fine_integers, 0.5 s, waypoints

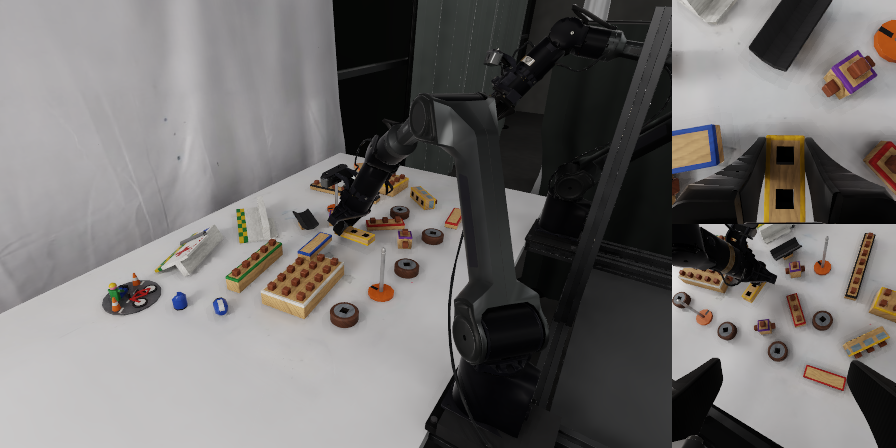R 198 -199 278, 53 39 -75, 42 -89 -17, 100. L 411 12 48, 47 -7 -88, -8 -100 4, 30. Camera -47 715 497, 50 -73 -47, -83 -56 0
19796,-19855,27832,-26355,-5062,-9061,9980,41093,1237,4835,29922,-980,7465,3047

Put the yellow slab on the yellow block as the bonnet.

23002,-10915,29300,-21785,-2355,-5404,9980,34965,3674,6657,28276,6001,1868,0
